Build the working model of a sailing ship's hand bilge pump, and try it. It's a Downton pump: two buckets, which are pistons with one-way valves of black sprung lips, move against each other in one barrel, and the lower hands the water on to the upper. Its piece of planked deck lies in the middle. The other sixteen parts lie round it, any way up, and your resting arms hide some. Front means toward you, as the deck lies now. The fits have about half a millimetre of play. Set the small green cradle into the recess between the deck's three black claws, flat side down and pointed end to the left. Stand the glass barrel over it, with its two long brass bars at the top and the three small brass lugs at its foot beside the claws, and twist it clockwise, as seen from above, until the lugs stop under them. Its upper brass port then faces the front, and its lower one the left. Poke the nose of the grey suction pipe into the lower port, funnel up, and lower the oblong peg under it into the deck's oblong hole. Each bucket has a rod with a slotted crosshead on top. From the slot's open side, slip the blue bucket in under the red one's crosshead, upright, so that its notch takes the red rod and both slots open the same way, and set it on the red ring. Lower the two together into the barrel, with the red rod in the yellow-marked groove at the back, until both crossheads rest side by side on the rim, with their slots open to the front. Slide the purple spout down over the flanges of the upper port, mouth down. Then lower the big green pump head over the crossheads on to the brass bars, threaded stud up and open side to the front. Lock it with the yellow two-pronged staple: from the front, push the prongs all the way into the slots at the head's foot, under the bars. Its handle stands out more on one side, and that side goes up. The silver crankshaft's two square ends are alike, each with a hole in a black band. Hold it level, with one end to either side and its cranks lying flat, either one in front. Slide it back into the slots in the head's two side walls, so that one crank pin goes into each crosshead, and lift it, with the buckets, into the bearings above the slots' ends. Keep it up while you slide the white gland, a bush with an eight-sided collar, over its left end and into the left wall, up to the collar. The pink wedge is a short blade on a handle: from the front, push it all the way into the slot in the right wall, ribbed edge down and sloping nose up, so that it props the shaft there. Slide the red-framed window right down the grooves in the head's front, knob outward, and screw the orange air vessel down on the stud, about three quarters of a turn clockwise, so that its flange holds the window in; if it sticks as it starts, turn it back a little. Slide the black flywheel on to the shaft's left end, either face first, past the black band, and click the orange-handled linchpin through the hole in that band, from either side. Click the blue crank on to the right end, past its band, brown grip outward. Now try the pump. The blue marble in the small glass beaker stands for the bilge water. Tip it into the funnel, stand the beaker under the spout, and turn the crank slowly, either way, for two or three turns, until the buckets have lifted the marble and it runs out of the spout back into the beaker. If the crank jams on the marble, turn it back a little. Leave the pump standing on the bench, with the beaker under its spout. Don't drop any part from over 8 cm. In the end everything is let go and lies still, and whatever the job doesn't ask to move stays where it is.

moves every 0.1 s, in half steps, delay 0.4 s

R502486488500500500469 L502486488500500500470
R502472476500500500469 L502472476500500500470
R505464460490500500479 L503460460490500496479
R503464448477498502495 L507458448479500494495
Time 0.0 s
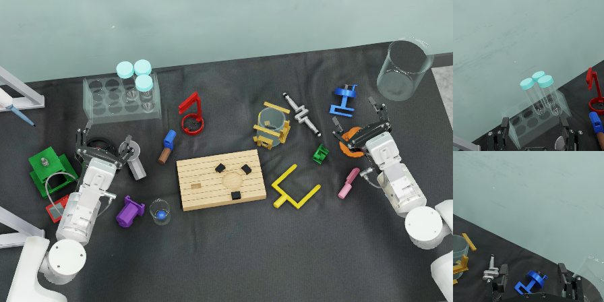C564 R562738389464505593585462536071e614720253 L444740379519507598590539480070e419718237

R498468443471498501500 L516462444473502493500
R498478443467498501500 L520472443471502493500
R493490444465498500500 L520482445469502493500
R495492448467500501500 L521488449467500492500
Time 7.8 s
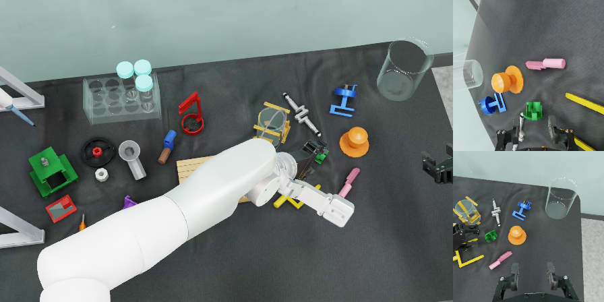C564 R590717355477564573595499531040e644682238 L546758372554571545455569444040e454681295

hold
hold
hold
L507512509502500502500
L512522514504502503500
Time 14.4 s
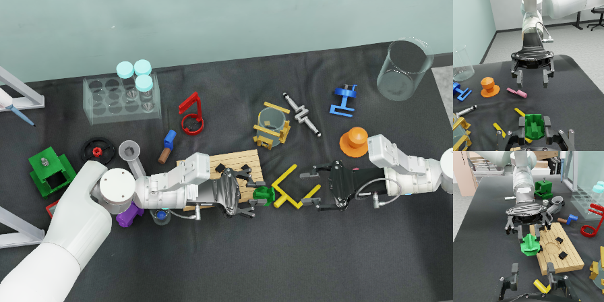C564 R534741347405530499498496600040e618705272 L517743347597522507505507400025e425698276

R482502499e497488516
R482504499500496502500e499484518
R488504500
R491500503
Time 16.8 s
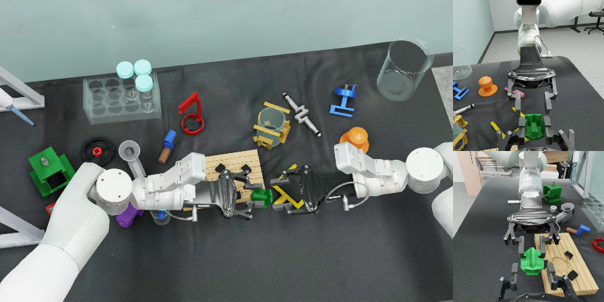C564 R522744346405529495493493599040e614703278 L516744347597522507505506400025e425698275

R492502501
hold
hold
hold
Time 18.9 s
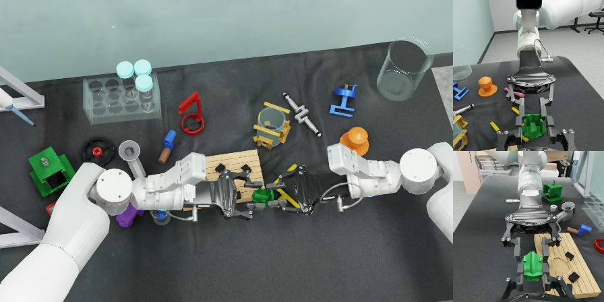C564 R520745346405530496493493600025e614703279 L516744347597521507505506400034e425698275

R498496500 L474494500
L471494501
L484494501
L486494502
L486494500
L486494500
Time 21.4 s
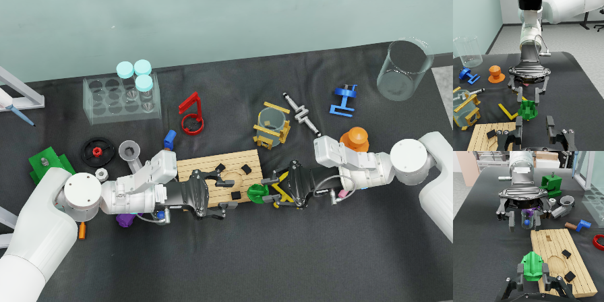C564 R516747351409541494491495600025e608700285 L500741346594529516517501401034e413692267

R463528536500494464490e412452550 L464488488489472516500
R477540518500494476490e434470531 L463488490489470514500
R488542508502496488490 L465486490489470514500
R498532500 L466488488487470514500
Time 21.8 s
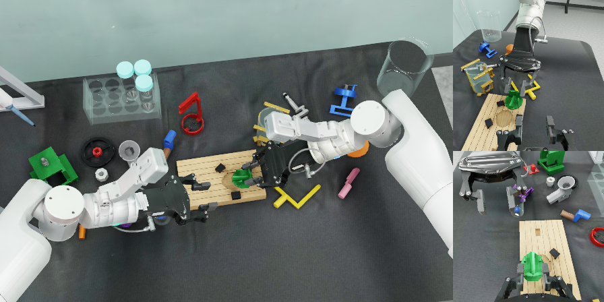C564 R508750361423563491487498599025e595694296 L491739345585543531537494407034e403685257

R497516495 L467486488490470512500
R497506495 L465488490492470513500
R499506496 L465490490492470513500
R499506496 L465490490492468511500
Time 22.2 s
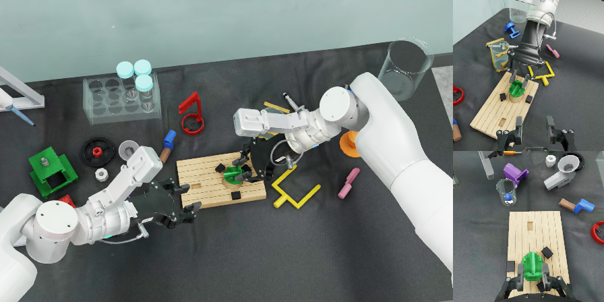C564 R506757364431571489484500599025e585690301 L483737344571555545558491419034e398679249

R499506496 L466490488494468511500
R498504498 L464492486494468511500
L462490485494468509500
Re503488505 L462490487497472508500
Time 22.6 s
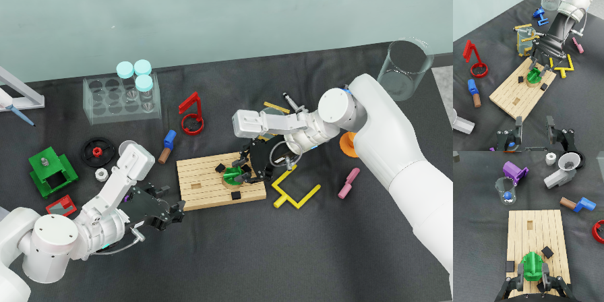C564 R506757363431571489484500599025e584690301 L475735343554563556576492436034e395675243

Re505488505 L466492488497476508500
R507500505 L473494491497480506500
R503496505 L487496494499490504500
L489496494499494504500
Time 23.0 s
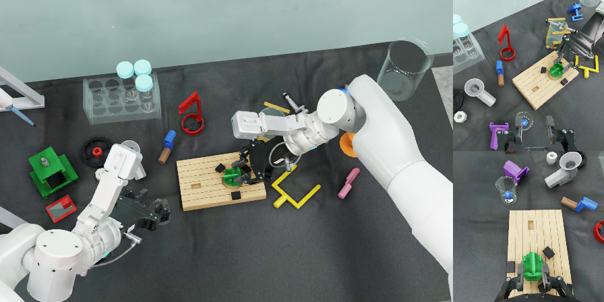C564 R505757362430571488484500599025e584690301 L466733341535568564590496456034e394673239

L487498494500492502500
L485496495500492502500
L487496496500494502500
L487496496500494502500
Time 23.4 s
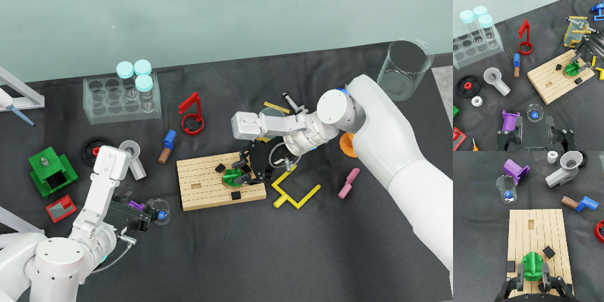C564 R506758363431572489484500599025e584689301 L462732340526570567594498465034e393672238

L487498496500494502500
L492498497
Re503490505
Re503490505
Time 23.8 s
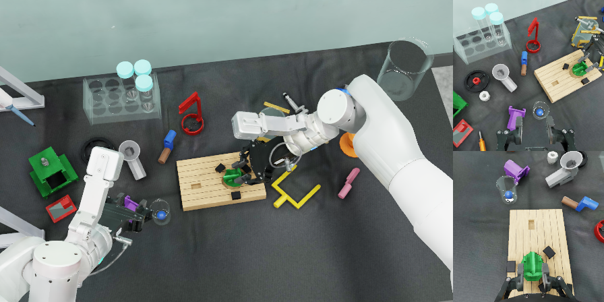C564 R506757363431571489484500599025e584688302 L458731339521570568596499471034e393671236

R504502501
hold
hold
hold
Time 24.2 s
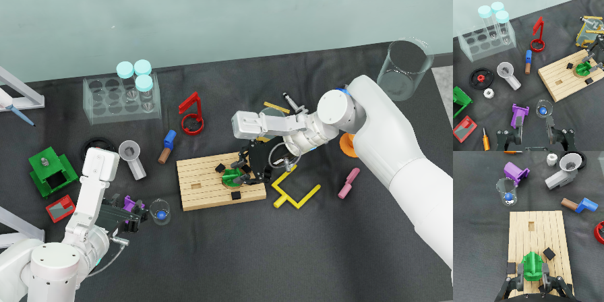C564 R505757363431571489484500599025e584688302 L457731339520570568596500472034e393670236

hold
hold
hold
hold
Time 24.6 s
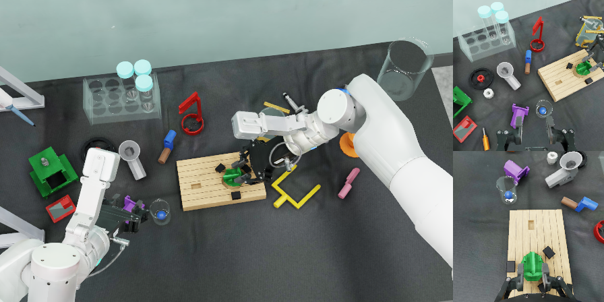C564 R506757363431571489484500599025e584687302 L457731339520570568596500472034e393670236

R496502501500502502490
R494506501
R496512499
R496514497
R497516495
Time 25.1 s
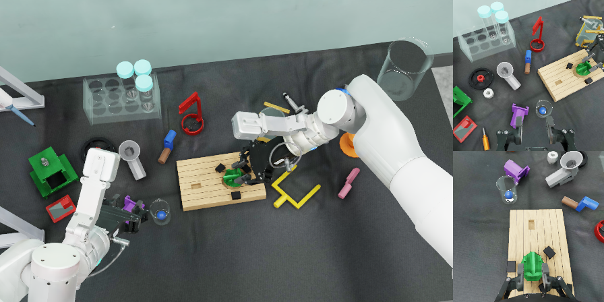C564 R505757363431571489484500599025e584687302 L457731339520570568596500472034e393670236

R497514495
R497514495
R499512496
R499512496
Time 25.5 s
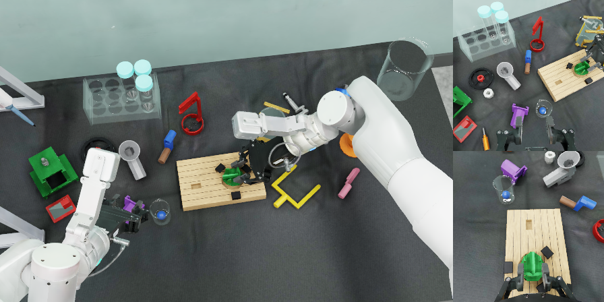C564 R505759364430571490485499599025e583688302 L457731339520570568596500472034e393670236

R499510496
R499508494
R499508494
R499508494
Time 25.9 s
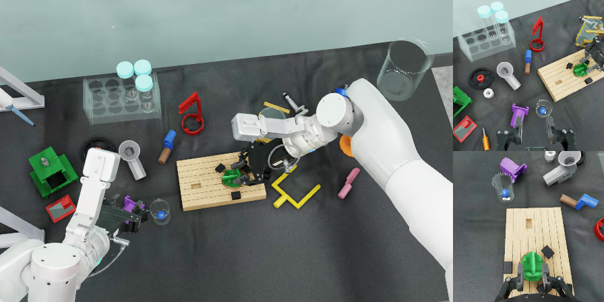C564 R505760364430571490485499599025e582689302 L457731339520570568596500472034e393670236

R501508496
R501508496
R501508496
R501508496
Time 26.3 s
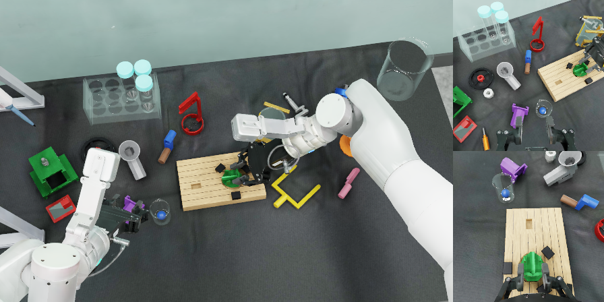C564 R505760364430571490485499599025e582689302 L457731339520570568596500472034e393670236

R501508496
R501508496
R501508496
R501508496
R501508496
R501508496
R501502496500500502490
R501498494
R501498494
hold
R500498502
R500500502
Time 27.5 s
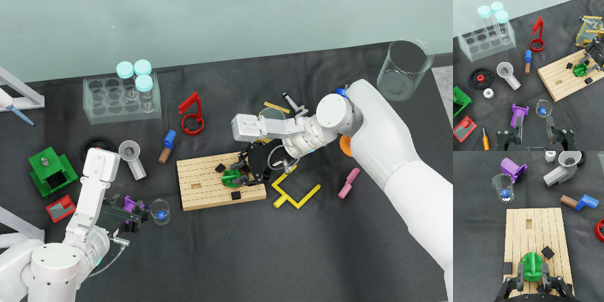C564 R505760363430570490485499599025e582689302 L457731339520570568596500472034e393670236

hold
R500500500
R500500498
R498502498
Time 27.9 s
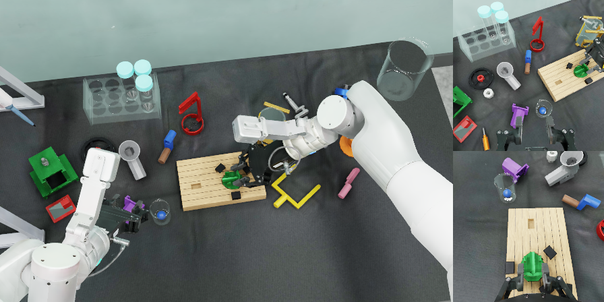C564 R505760363429570490485499599025e583689302 L457731339520570568596500472034e393670236

hold
R498502500
R498502502
hold
R500500502
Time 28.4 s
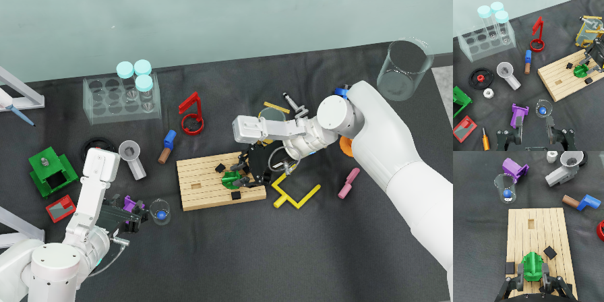C564 R505761363429570490485499599025e583689302 L457731339520570568596500472034e393670236

R502500500e497490506
hold
R502500500
hold
hold
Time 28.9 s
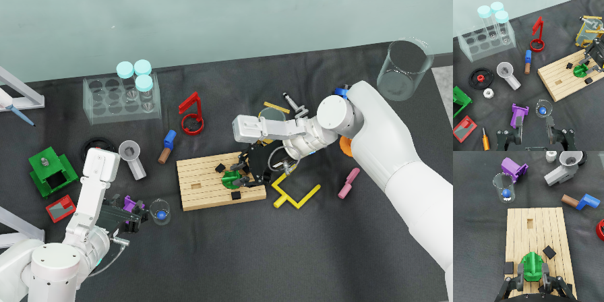C564 R505761363429569489485500599025e582689302 L457731339520570568596500472034e393670236

R500502500
R500504500
R500504500
R500504500
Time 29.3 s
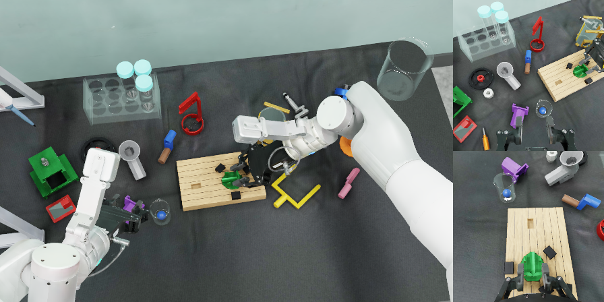C564 R505761363429570490485499599025e582688302 L457731339520570568596500472034e393670236

hold
hold
hold
hold
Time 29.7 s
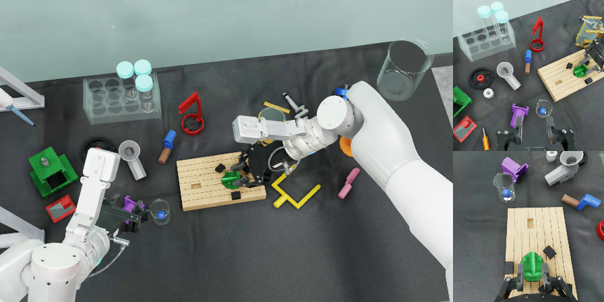C564 R505761363429570489485499599025e582688302 L457731339520570568596500472034e393670236

hold
R500502500500500500514
R500502500500500500509
R500502500500500500507
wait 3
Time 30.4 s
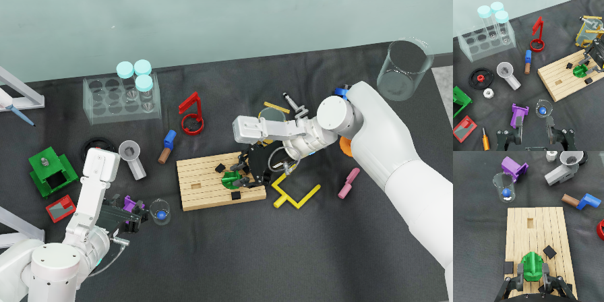C564 R505762363429570490485500599033e582688302 L457731339520570568596500472034e393670236

R514484502
R528470503
R541460511500502500500
R545456512500504500500
R555450524500514498500
R565444535500524498500
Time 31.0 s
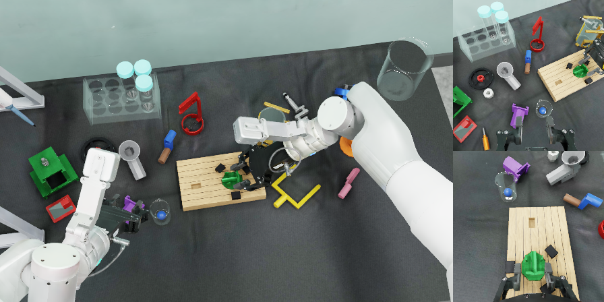C564 R507760363429570489484500599034e585687302 L457731339520570568596500472034e393670236

R563448545502528498500
R559456549502528498500
R548464543500526498500
R545468548500528500500
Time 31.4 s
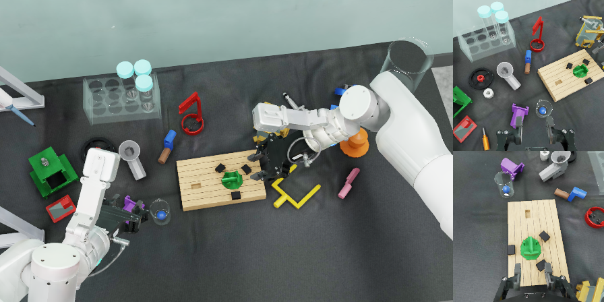C564 R517751367430571495494501600034e595683301 L457731339520570568596500472034e393670236

R542470550500530500500
R535476543500524500500
R522488538502522502500
R511498540502524502500
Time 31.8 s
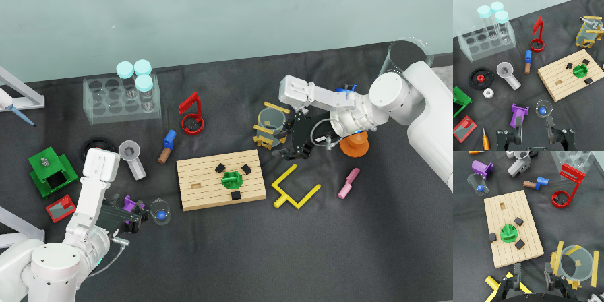C564 R526745376431572509513501599034e603680299 L457731339520570568596500472034e393670236

R510506534500520502500
R505504521500514500500
R496508511500508500500
R487510504
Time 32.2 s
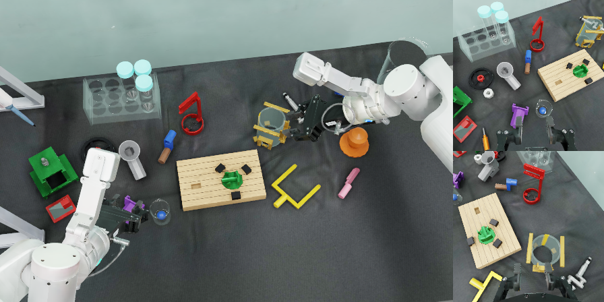C564 R532742385433571522531500595034e605680298 L457731339520570568596500472034e393670236

R489512504
R489510504500502502500
R489510504
R489512504
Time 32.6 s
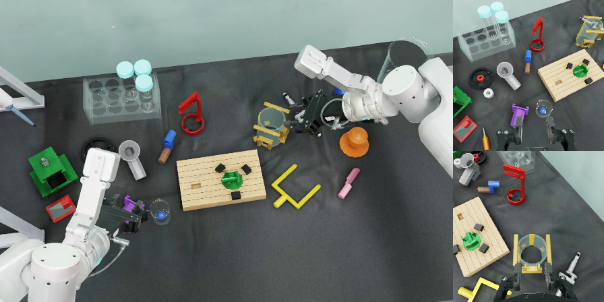C564 R531744388435571526537500593034e604681298 L457731339520570568596500472034e393670236

R491508505
R496504501
hold
hold
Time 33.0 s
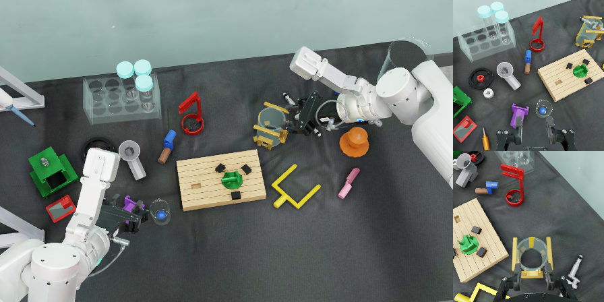C564 R529746389434571527538500593034e602682299 L457731339520570568596500472034e393670236

hold
R496506501500502500536
R491512503500502498536
R487514502498502498526
R487512504498500500508
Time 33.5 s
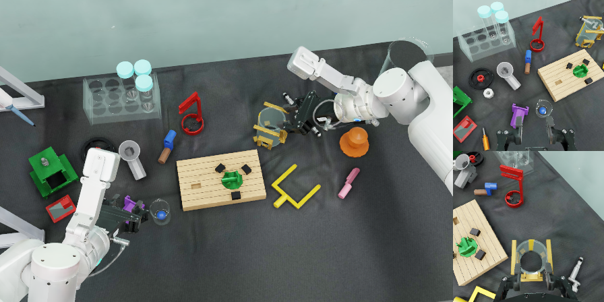C564 R529746389434570527538500593034e600682299 L457731339520570568596500472034e393670236

R487514506
R487514506
R489510502
R491508503
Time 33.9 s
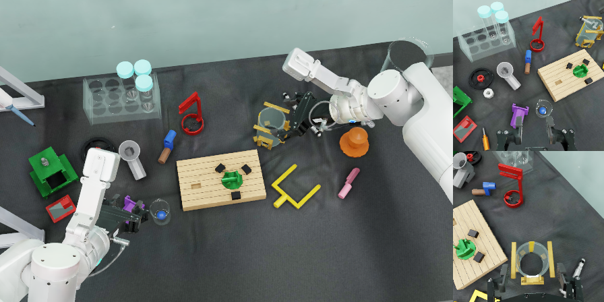C564 R527748390435571527539500592069e598683300 L457731339520570568596500472034e393670236

R491510503
R489512502
R489512502
R489512502
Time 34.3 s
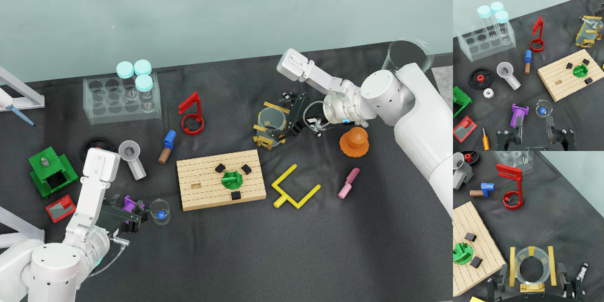C564 R525750391435571527539500592069e595684301 L457731339520570568596500472034e393670236

R494508501
R496504499
hold
hold
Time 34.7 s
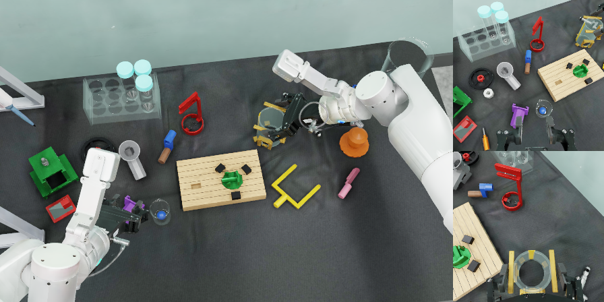C564 R523752392435571527539500592069e592685301 L457731339520570568596500472034e393670236

hold
hold
R500500500500500498460
R500500500500500498460
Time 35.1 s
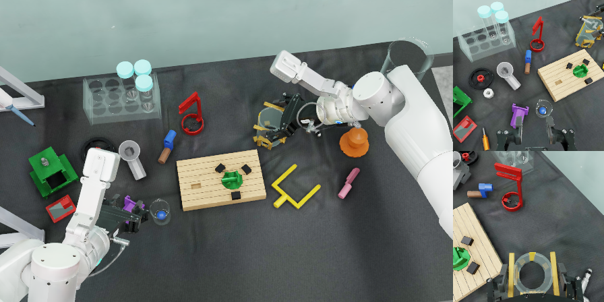C564 R523753392435571527539500592069e591685302 L457731339520570568596500472034e393670236

R500500500500500500460
R502500500500500500460
R502500500500500500460
hold
hold
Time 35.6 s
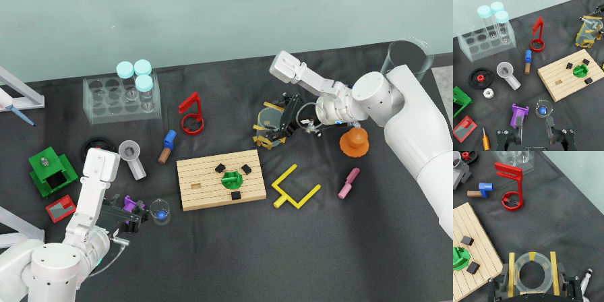C564 R522753392435571527539500592066e591685302 L457731339520570568596500472034e393670236

R500488500
R500474500
R500464502
R501460506
R499472508
R499482508
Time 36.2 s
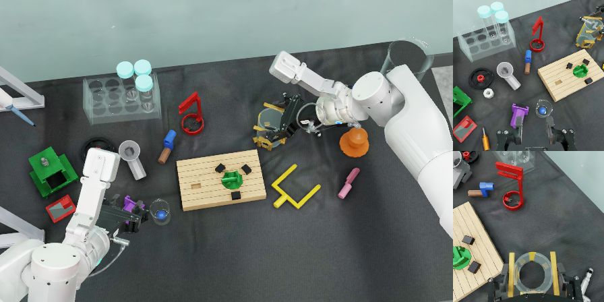C564 R523752391436572526538501592066e592684302 L457731339520570568596500472034e393670236

R497490504
R497490504
R497490504
R499492504
